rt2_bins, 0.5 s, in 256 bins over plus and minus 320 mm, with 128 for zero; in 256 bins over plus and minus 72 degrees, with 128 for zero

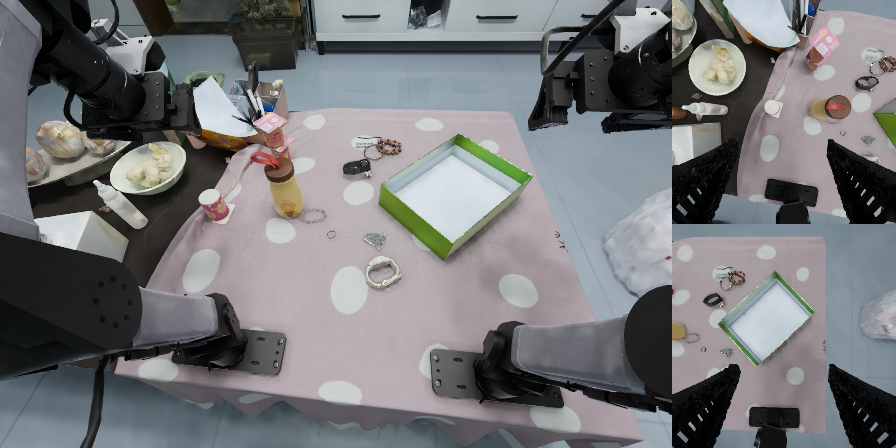R 275 -269 304, 46 2 -89, 1 -100 -2, 94. L 254 315 285, 45 7 -89, 18 -98 1, 94. Camera -83 0 551, 56 10 -82, 11 -99 -5

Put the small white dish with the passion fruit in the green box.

0 128 128 128 128 128 128 0 107 172 115 128 128 183 0
